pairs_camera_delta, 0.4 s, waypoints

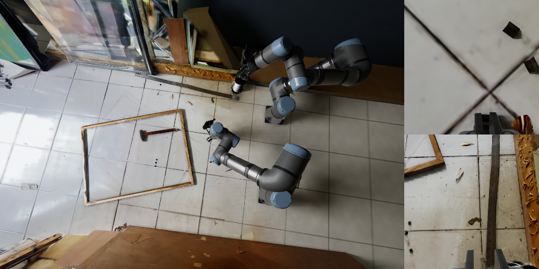R 214 -350 1038, -44 10 89, 16 -97 19, 22. L 88 21 1375, 0 19 98, 79 -60 12, 10. Camera 1368, 0 -20 -98

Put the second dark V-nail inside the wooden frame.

R: position x=+0 y=+0 z=+0 rotation rx=+0.1 ry=-0.3 rz=+0.6 | L: position x=-12 y=-13 z=-56 rotation rx=+0.0 ry=+0.1 rz=-0.1 grip=-10
